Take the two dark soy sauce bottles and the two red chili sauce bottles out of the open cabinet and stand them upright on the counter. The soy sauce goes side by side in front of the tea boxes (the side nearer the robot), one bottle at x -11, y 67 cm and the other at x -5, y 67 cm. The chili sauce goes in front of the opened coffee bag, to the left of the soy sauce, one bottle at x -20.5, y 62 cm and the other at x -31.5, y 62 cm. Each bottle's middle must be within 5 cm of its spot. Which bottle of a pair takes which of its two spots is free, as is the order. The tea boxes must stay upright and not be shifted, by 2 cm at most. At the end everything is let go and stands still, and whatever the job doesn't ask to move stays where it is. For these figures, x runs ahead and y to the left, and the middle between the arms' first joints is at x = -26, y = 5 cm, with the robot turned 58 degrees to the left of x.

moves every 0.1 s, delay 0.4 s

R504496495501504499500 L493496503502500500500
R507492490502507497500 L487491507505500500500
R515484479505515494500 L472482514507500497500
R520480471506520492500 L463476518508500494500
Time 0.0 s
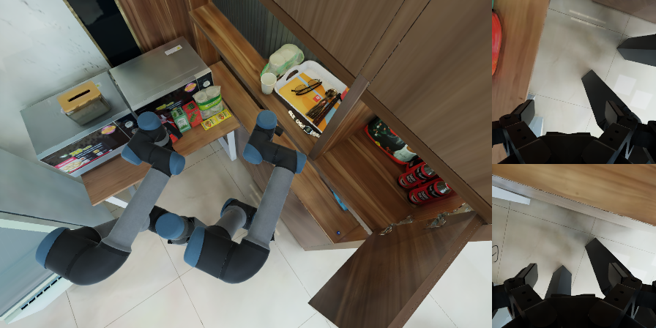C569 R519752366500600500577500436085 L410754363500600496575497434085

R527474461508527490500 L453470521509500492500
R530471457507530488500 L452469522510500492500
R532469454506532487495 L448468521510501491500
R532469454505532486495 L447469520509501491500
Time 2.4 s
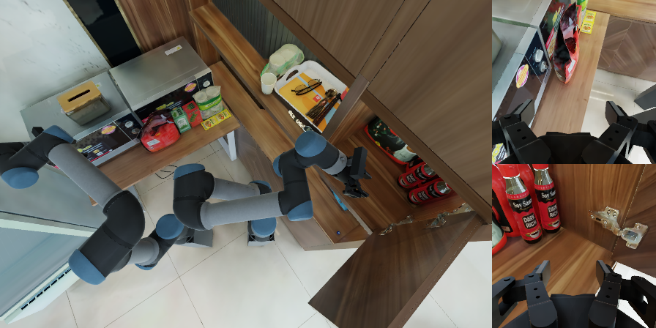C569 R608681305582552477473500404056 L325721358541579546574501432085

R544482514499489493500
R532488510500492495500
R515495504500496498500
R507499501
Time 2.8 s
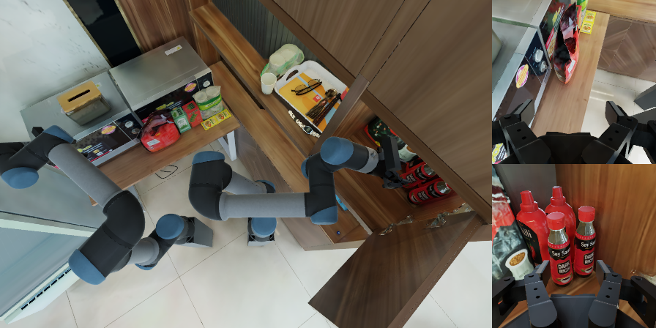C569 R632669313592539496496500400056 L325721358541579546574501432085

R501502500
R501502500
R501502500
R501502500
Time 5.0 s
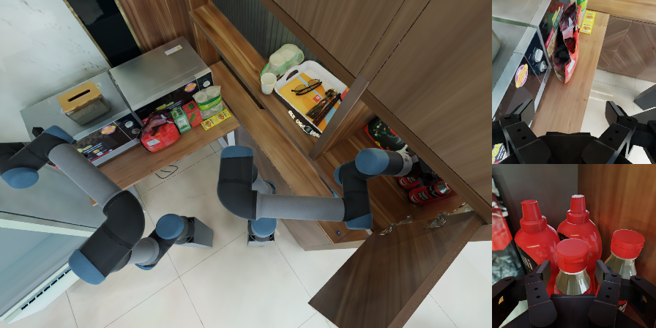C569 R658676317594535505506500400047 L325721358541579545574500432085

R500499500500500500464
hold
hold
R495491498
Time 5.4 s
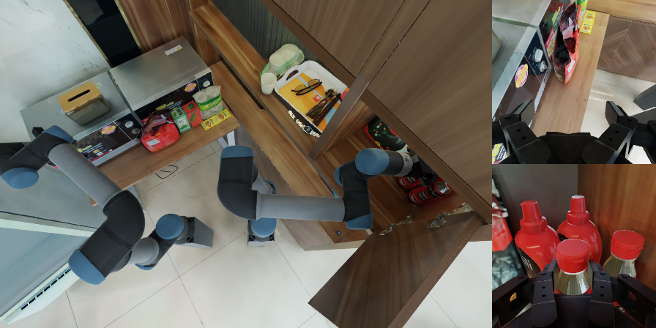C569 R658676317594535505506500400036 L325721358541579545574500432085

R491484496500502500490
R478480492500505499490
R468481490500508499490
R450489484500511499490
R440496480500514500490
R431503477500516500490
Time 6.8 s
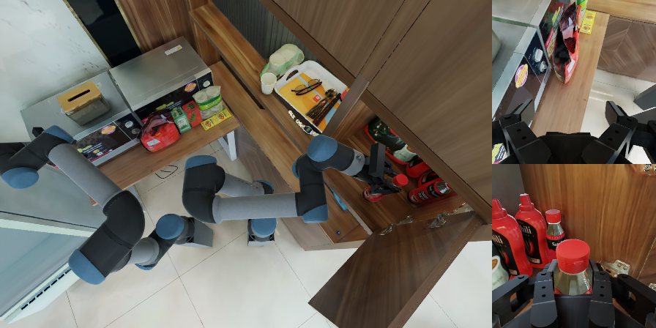C569 R614670300589534470468500405036 L325721358541579545574500432085

hold
hold
hold
R491501496500503500490
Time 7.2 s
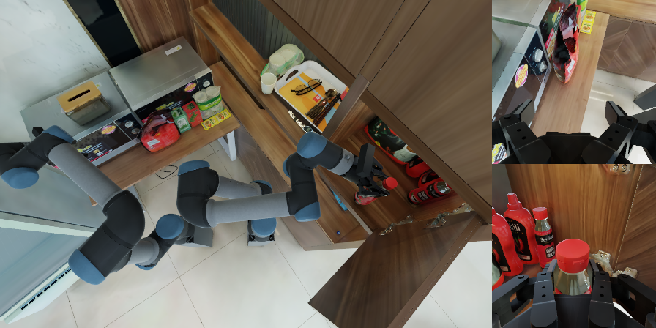C569 R609670299588535467465500406036 L325721358541579545574500432085

R482501493500505500490
R462503489500510500490
R448505487500514500490
R436512497500512500490
R434518508500507500490
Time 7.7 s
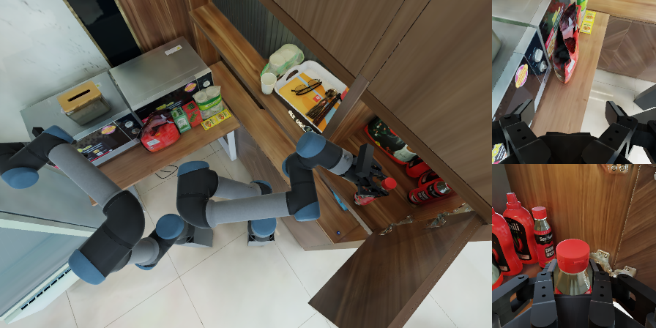C569 R607670297587535464462500408036 L325721358541579545574500432085

R442527531500492500490
R450531545500482499490
R460535557500472499490
R463534559500470500490
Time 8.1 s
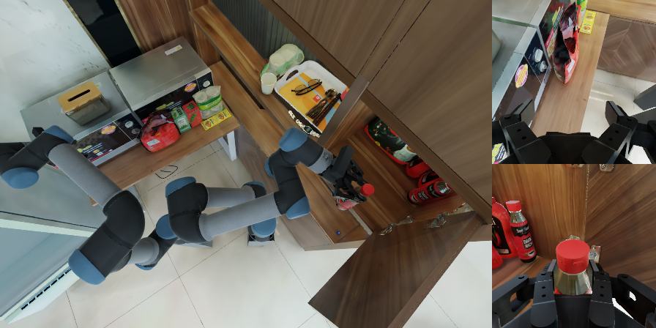C569 R586674295581535453450500414035 L325721358541579545574500432085

R464534559500468500490
R462533558500468500490
R459533557500468500490
R457532557500469500490
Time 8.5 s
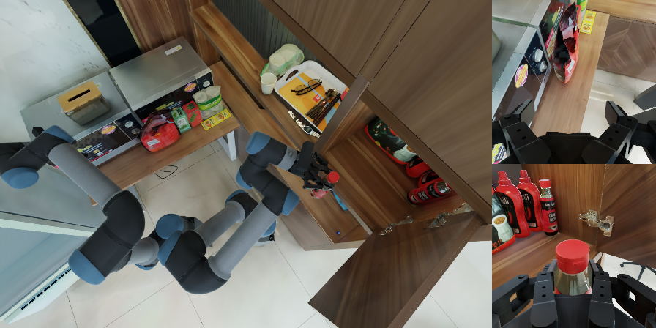C569 R570685313591534478476500403035 L325721358541579545574500432085

R454533558500471500490
R452533558500473500490
R449533557499476500490
R448533556499477500490
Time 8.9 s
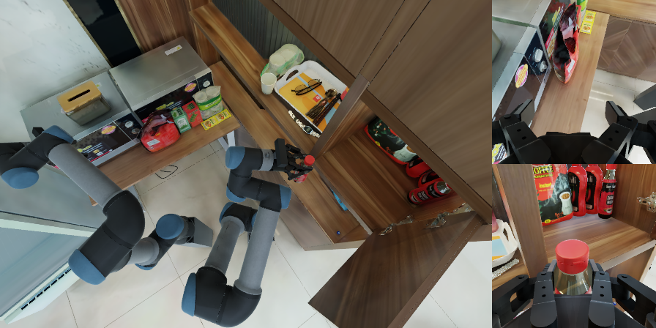C569 R557696331593534511511500401035 L325721358541579545574500432085

R446534555499478500490
R446534554500479500490
R443534552500480500490
R443534551500481500490
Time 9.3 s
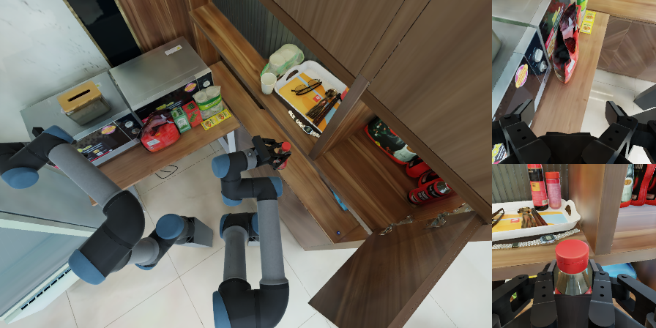C569 R538707351585534541543500410035 L325721358541579545574500432085

R441534549499482500490
R441535549499482499490
R440535548499482499490
R441535548500482500490
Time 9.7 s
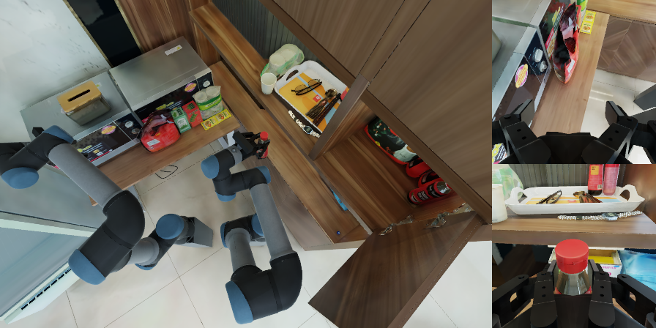C569 R515720372569534564568501426035 L325721358541579545574500432085

R441535547500483500490
R440535546500483500490
R440536545499483499490
R440536545499483500490
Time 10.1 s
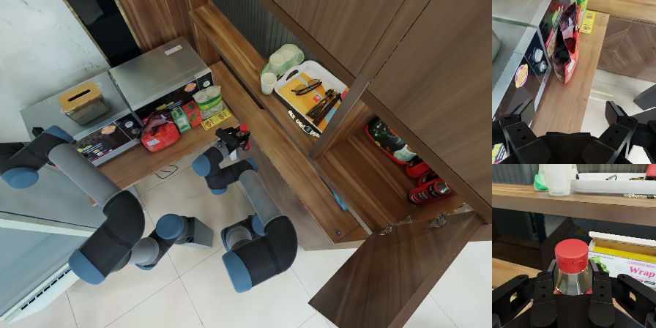C569 R493733388553534577582500443035 L325721358541579545574500432085

R440537545500483500490
R439537545500482500490
R440538544500482500490
R440539544500482500490
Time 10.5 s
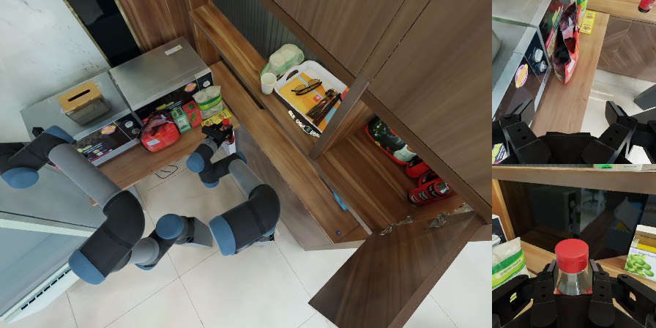C569 R471746404536534587592500462036 L325721358541579545574500432085

R441540543500483500490
R440540543500482500490
R443539541500483500490
R446539540500483500490
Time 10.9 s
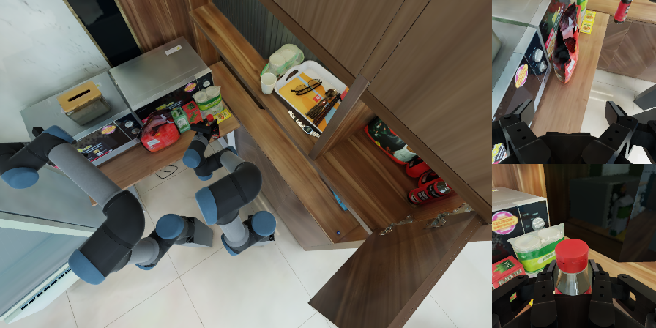C569 R449759419516534593599500483036 L325721358541579545574500432085

R465536532500489500490
R482534525500494500490
R496525513
R499518507
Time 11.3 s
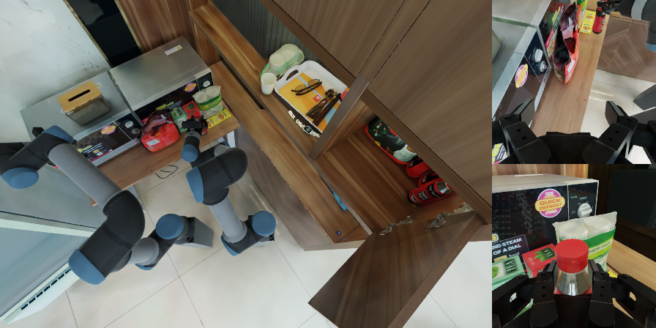C569 R431772432498534594600500502036 L325721358541579545574500432085

R500507502
R500503501
hold
hold
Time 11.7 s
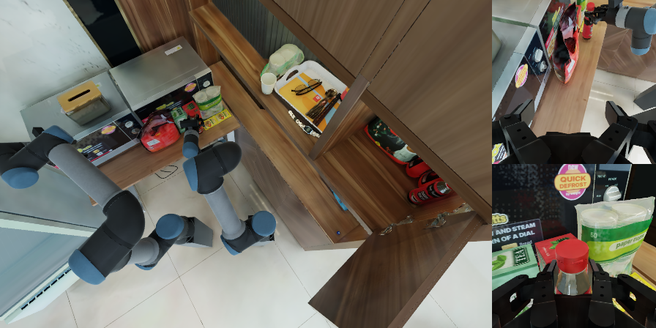C569 R423783439491535593600500510036 L325721358541579545574500432085

R500500501500500500520
R500500501500500500520
R500501500500500500520
R500501500500500500514
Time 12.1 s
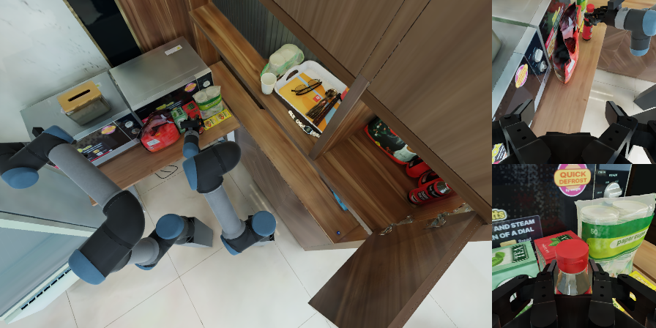C569 R423784439491535593600500510036 L325721358541579545574500432085

hold
hold
hold
R501498491
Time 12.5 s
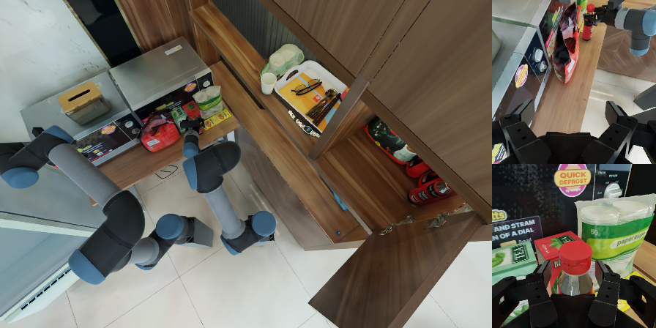C569 R423784439491534593600500510055 L325721358541579545574500432085

R501494483
R506486467500501500500
R511480458500503500500
R531472453499508500500
R547468455498513500500
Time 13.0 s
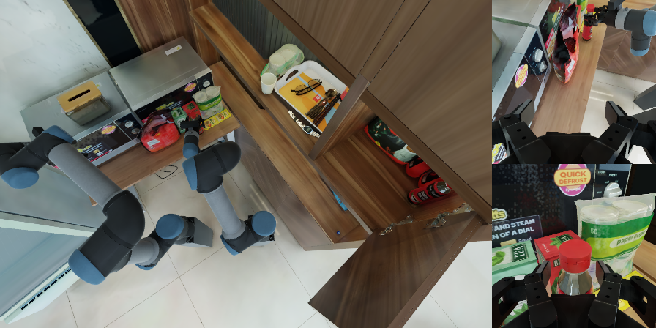C569 R424784438491535593600500510056 L325721358541579545574500432085

R560464456498517500500
R562464456499518501500
R564464456499518501500
R564465456499518501500
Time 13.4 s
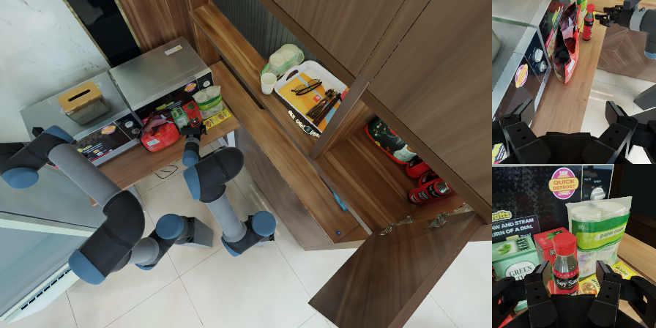C569 R431778424497536593600500504056 L325721358541579545574500432085

R564466456499518500496
R564466456500518500500
R565467456500518500494
R565467455501518500500
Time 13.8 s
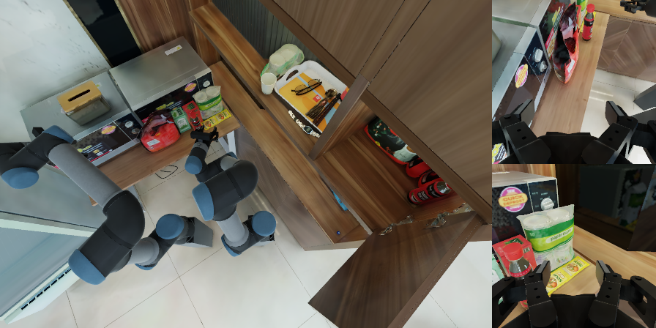C569 R454766409517538591598500482056 L325721358541579545574500432085

R565468455501518500500
R564468454502518500500
R564468454502519500500
R563469453502519499500
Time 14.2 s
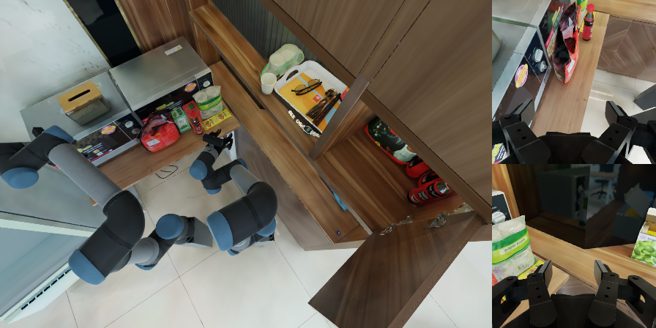C569 R480753392539539583591499458049 L325721358541579545574500432085

R563469452501520499500
R562469450501520498500
R561469449502521499500
R560469448502521498500
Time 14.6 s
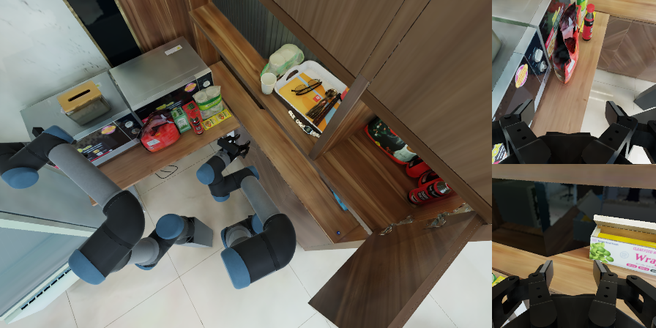C569 R503741377558537573578500438049 L325721358541579545574500432085

R559470447502523499500
R557469446501524498500
R555468445501526499500
R553467444501527498500
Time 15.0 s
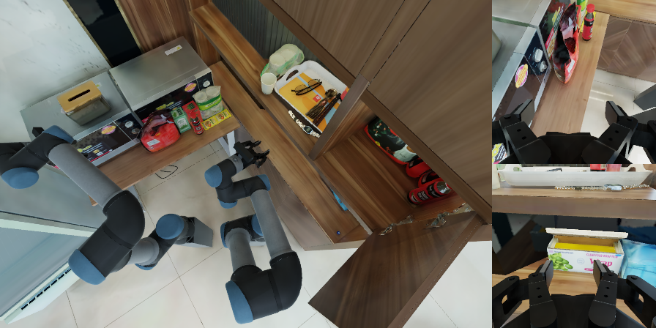C569 R523732362573535559563499422049 L325721358541579545574500432085

R550466443502529499500
R548466442501530498500
R544465441501531499500
R540466440500532499500
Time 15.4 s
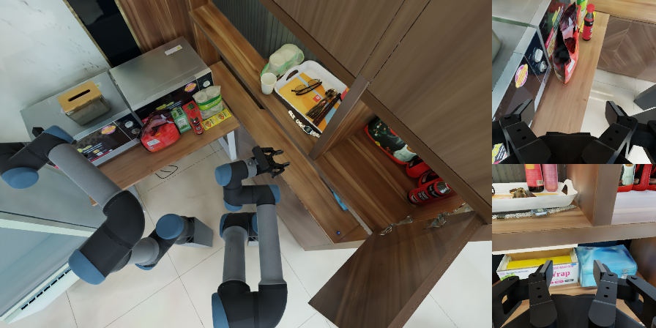C569 R544721344588533534536499407049 L325721358541579545574500432085

R535465440501533499500
R533465440500533499500
R536462442500531499500
R540462444500528500500
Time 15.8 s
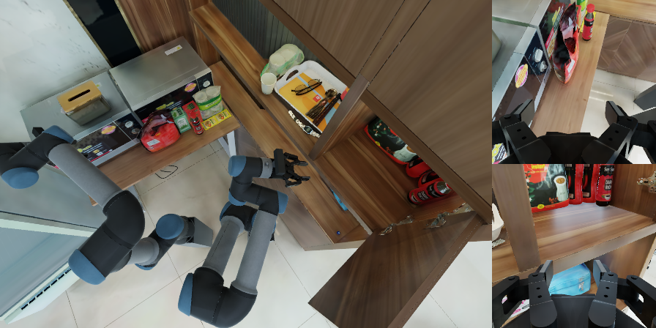C569 R564707321595532494494499400049 L325721358541579545574500432085

R550461455501518501500
R557462463501510502500
R566463478501499502500
R570466486501494502500
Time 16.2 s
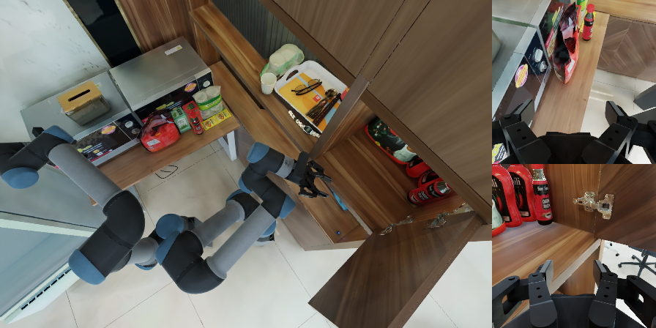C569 R578694301585531458456500410049 L325721358541579545574500432085

R574468498501488502500
R576470504501485501500
R576472513500485500500
R575473517500486500500
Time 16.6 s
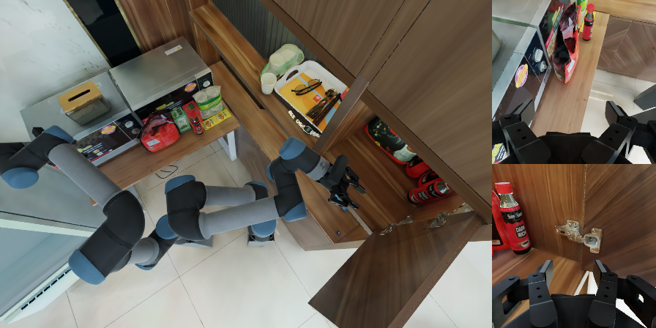C569 R598683292582534453451500413049 L325721358541579545574500432085

R567476522500490500500
R560478522500493499500
R543485520500496499500
R531489514
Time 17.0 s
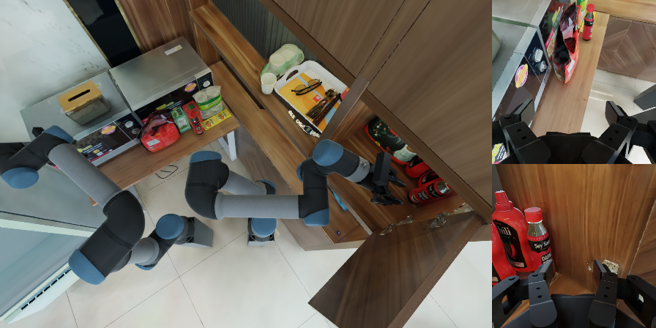C569 R625672295588535469466500406049 L325721358541579545574500432085

R514494507
R506497503
hold
hold
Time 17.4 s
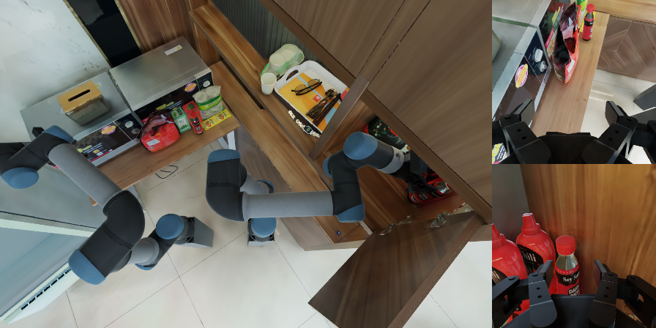C569 R645665303591535476475500403049 L325721358541579545574500432085

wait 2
R505504500500503500500
R511508499500507500500
R523518497500512500500
R531523495500515499500
R533522493500511499500
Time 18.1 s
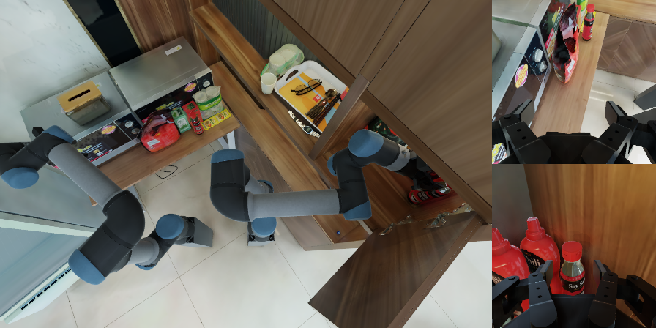C569 R648664304591535476475500403049 L325721358541579545574500432085

R529516490500506500500
R521509490
R517507492
R508503495500500500460
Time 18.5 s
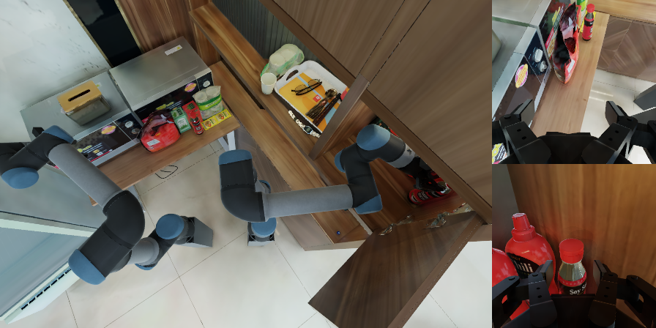C569 R656671303586534464461500408049 L325721358541579545574500432085

R504501497500500500460
R500499498500500500460
R500500498500500500465
R500500498500500500465
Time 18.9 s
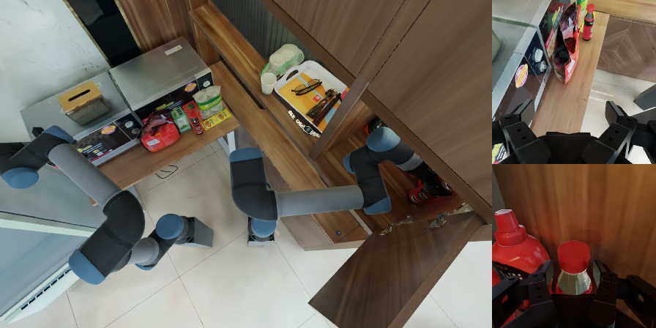C569 R664675300585535461458500409048 L325721358541579545574500432085

R500500499500500500465
hold
hold
R496493498
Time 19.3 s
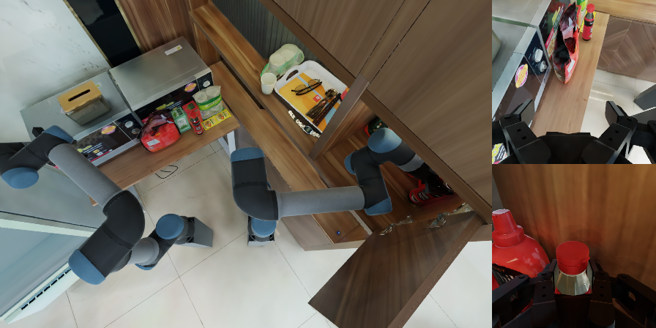C569 R664675300585535461458500409035 L325721358541579545574500432085

R492486497
R482480496500498500490
R475479496500496499490
R459482494500495499490
R449486493500494499490
R438492494500495500490
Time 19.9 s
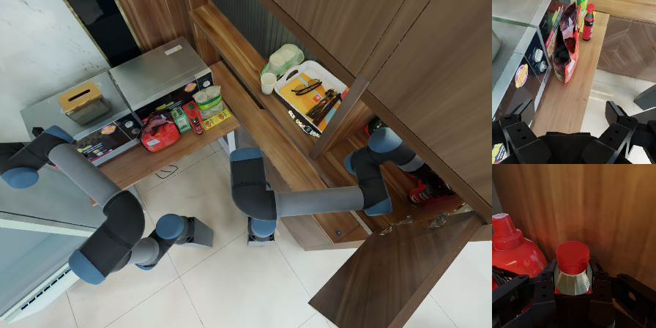C569 R663672299585535461458500409035 L325721358541579545574500432085

R435496496500495499490
R433500501
R434502505
R439503509500501500490
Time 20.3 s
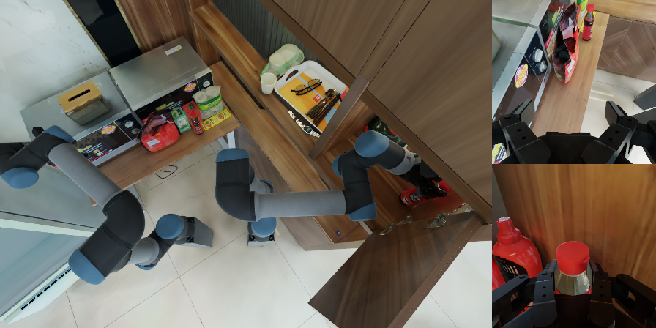C569 R648667297587535466464500407034 L325721358541579545574500432085

R443505510500502500490
R457504509
R469503507
R486500503
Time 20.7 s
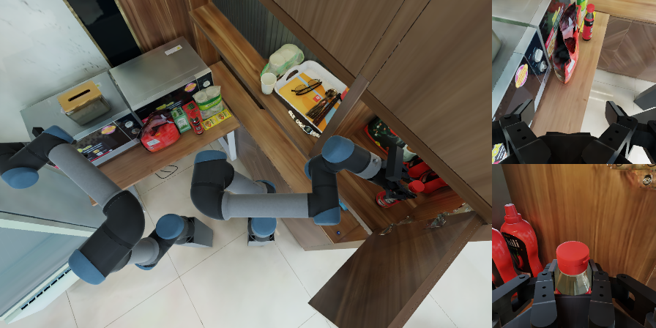C569 R625667296589534469467500406034 L325721358541579545574500432085

R494500501
hold
hold
hold
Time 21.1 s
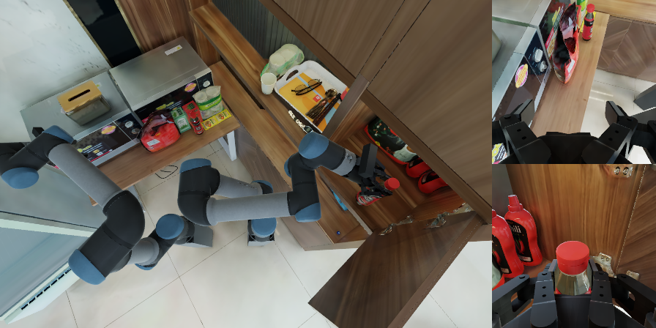C569 R609669298588535468466500406034 L325721358541579545574500432085

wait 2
R490499498500504500490
R481500495500506500490
R460503490500512500490
R447505487500514500490
R436514498500511500490
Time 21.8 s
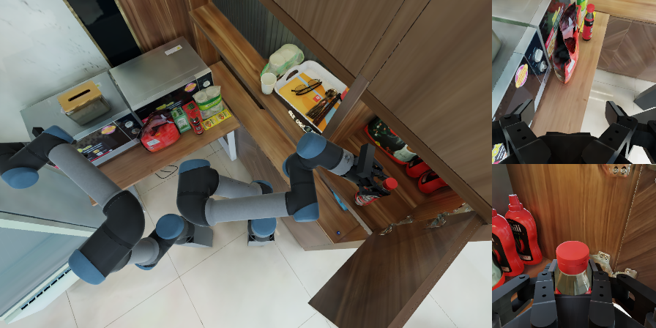C569 R609669298588535467465500406034 L325721358541579545574500432085

R435521510500506500490
R443531534500491500490
R451534548500481499490
R460537559500471500490
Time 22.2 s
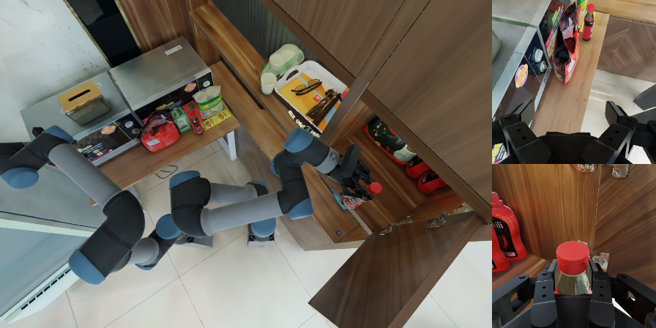C569 R592670294582535454451500413034 L325721358541579545574500432085

R463536561500469500490
R464536560499468500490
R462536560500467500490
R459535559500469500490
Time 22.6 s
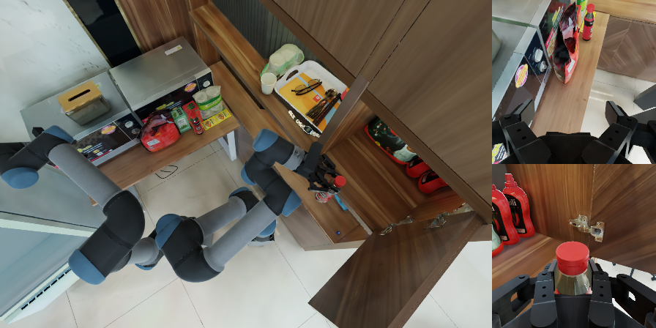C569 R572682309589534470468500405034 L325721358541579545574500432085

R456534560500469500490
R452535559499472499490
R450535558500473499490
R447535556500476500490
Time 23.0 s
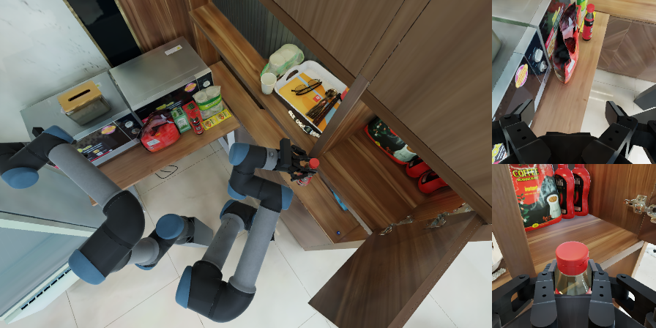C569 R560694327594535503503500400034 L325721358541579545574500432085

R445534555500477500490
R441535552499478500490
R439535549499479500490
R436535545499480500490
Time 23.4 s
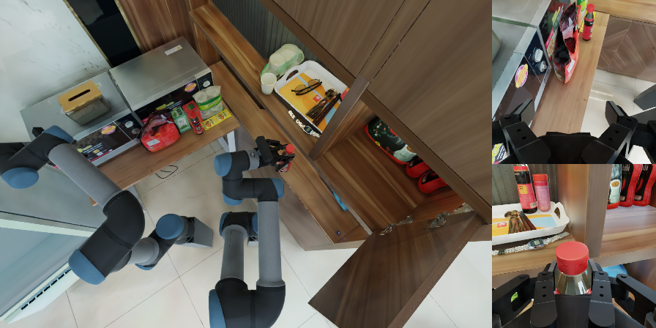C569 R540707350586534539541501409034 L325721358541579545574500432085

R434534543499481500490
R432534540499481499490
R431534538499482499490
R429535536499482499490
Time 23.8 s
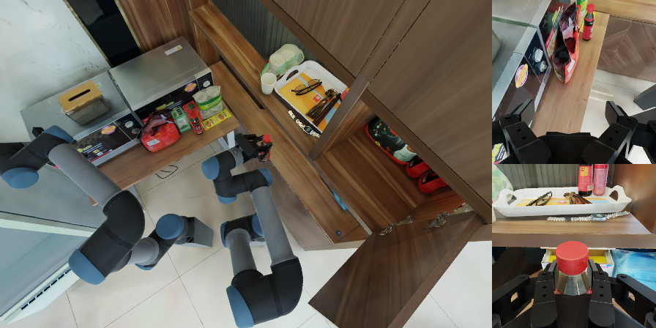C569 R517719367572534560564501423034 L325721358541579545574500432085

R429534535499483500490
R428534534500483500490
R429533534500483500490
R428534533500483500490
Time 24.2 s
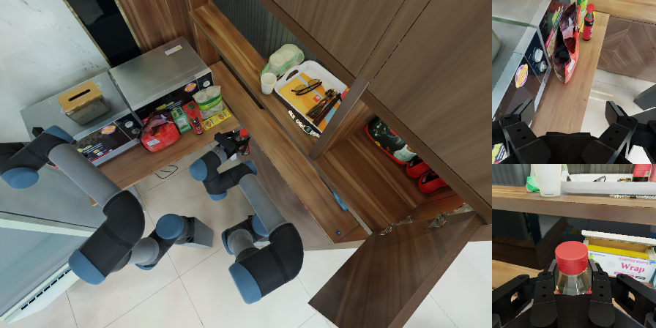C569 R492731381557534575580500440034 L325721358541579545574500432085

R429534533500483500490
R429535534500483500490
R430536535500483499490
R431536536499483500490
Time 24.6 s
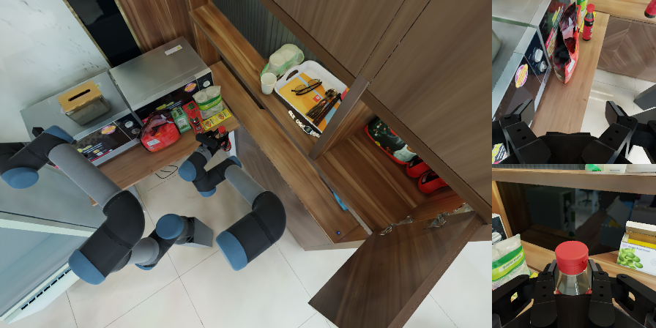C569 R466743392539534585591500458034 L325721358541579545574500432085

R432537537500483500490
R435537541500483500490
R436538544500483499490
R444538548500483499490
